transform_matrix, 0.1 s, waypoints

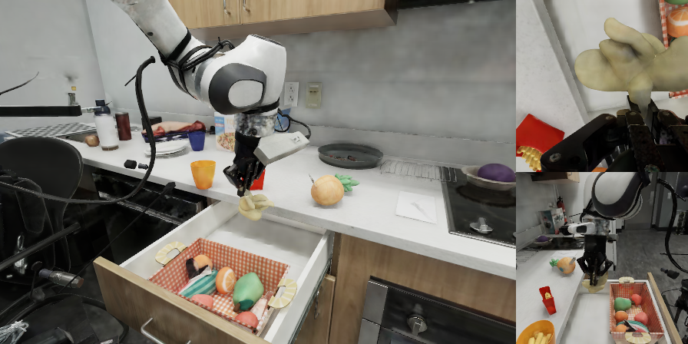R 562 125 266, 1 26 -97, -100 -7 -3, 12. Camera 173 -346 551, 64 68 -36, 73 -69 -1
matrix: 0.072 -0.997 0.012 0.562 -0.964 -0.067 0.256 0.125 -0.255 -0.030 -0.967 0.266; gripper: 0.012

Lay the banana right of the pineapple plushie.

matrix: -0.025 -0.999 0.020 0.575 -0.961 0.029 0.275 0.095 -0.275 -0.013 -0.961 0.279; gripper: 0.000
